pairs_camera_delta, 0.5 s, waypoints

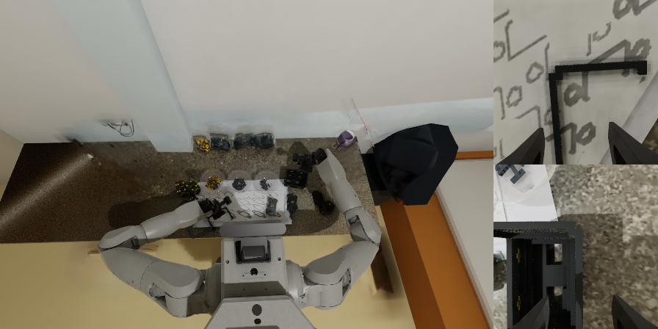R 318 17 1442, -42 31 85, 20 -88 42, 44. L -159 280 1421, 25 29 92, 52 76 -38, 45. Camera 1465, 0 -43 -90

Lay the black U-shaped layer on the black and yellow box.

R: position x=+2 y=+0 z=+2 rotation rx=+0.2 ry=+0.2 rz=+0.0 grip=-1 | L: position x=-16 y=-8 z=+6 rotation rx=+0.4 ry=-1.8 rz=-0.2 grip=-1
